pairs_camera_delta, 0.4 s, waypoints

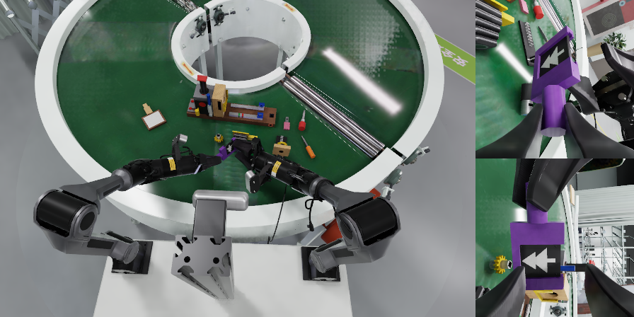R 3 -24 874, -81 -39 45, -11 -64 -76, 49. L -69 6 879, 89 -13 45, 43 -14 -89, 18. Camera 921, 1 -47 -88

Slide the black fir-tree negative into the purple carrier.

R: position x=+50 y=-33 z=-57 rotation rx=-12.5 ry=-1.1 rz=+21.2 grip=+1 | L: position x=+5 y=-32 z=+14 rotation rx=+4.3 ry=-0.4 rz=-7.1 grip=-18
